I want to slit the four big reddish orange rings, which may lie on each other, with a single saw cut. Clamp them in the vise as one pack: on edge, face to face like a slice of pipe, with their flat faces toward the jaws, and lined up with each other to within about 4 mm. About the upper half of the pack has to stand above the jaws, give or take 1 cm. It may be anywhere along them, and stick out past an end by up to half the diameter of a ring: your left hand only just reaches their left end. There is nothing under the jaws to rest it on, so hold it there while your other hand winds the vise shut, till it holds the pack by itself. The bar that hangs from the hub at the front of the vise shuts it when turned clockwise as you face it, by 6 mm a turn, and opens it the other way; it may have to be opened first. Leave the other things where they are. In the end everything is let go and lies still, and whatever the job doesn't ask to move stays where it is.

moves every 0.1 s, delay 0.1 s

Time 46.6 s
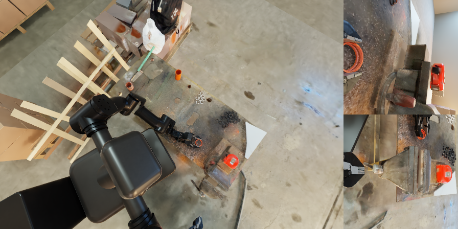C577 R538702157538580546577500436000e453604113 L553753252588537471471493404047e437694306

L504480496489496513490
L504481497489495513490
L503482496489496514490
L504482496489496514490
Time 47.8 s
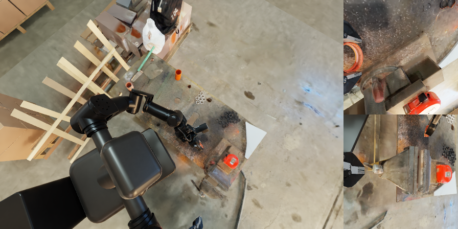C577 R538702157538580546577500436000e453604113 L551737246555572458516441421047e448690307

L504484496489495514490
L505489498494497507490
L505494500e506496504
L502498500e503496506
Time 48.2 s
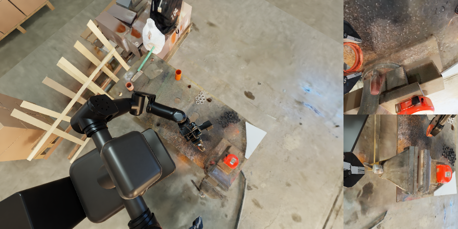C577 R538702157538580546577500436000e453604113 L552733244548574453527437427047e451690305

L502498501
L501498499
L502497500
L501498500
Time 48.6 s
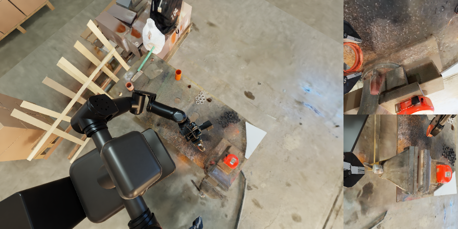C577 R538702157538580546577500436000e453604113 L552733245548574453526437427047e452689306

L501498500
hold
hold
hold
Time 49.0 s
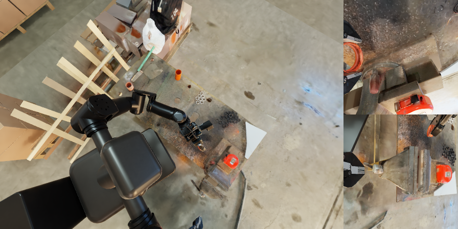C577 R538702157538580546577500436000e453604113 L552733245548574453526437427047e452689307

hold
L502496496499500500490e502499500
L506486487496499500490e508496500
L512472476492498500490e515493501
L514460464490499501490e522489500
L512455458489499503490e527485500
